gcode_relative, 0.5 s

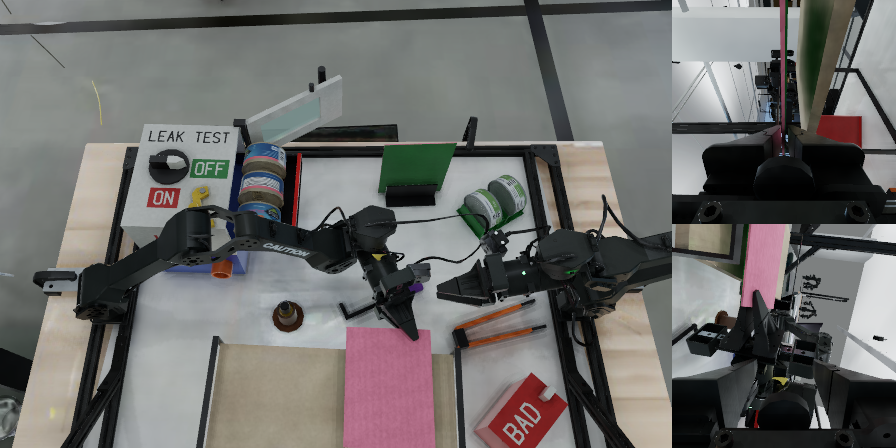R -36 -163 222, -12 98 -17, -15 16 98, 52. L -93 -113 168, -92 -39 0, 0 1 -100, 3. Camera -304 9 1034, 43 0 -90, -1 -100 -1

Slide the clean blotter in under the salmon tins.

T1 G91 G1 X0.0 Y0.0 Z0.0 A0.0 B0.0 C0.0 S51.8
T2 G91 G1 X18.0 Y40.7 Z58.9 A-0.2 B0.0 C0.0 S0.0
